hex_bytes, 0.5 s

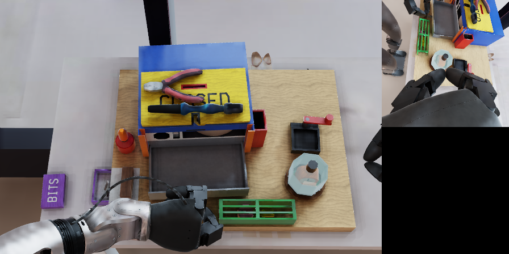R 260 703 290, -62 74 26, 2 -31 95, 0, tips -10 74 122, -9 82 120, -47 34 57. L 5 835 262, 30 79 53, 86 1 -50, 15, tips 23 66 119, 27 87 123, 51 33 44. Camera 892, -1 89 45, 100 1 0

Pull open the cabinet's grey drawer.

800800800800800800FFF8008008008008008008008008007FA8048007E97FA80BBBE8067EE805800800800800800800
